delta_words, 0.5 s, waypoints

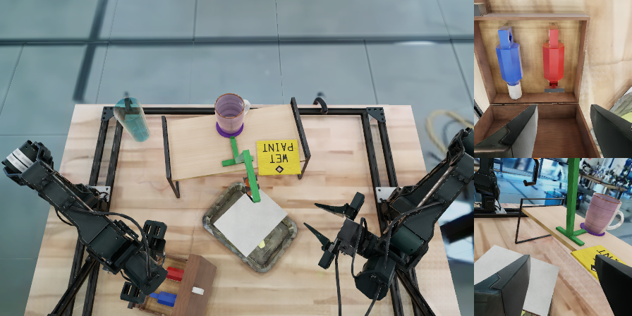R 173 811 228, -81 18 56, 51 -25 82, 49. L -207 911 131, 22 98 -4, 22 -1 98, 39. Camera 1072, -1 91 43, 100 1 0

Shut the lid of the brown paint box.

R right 15 down 5 away 13 tipaway 5 ccw 3 tipright 1 close 5 L right 12 up 24 near 6 tipright 1 close 1
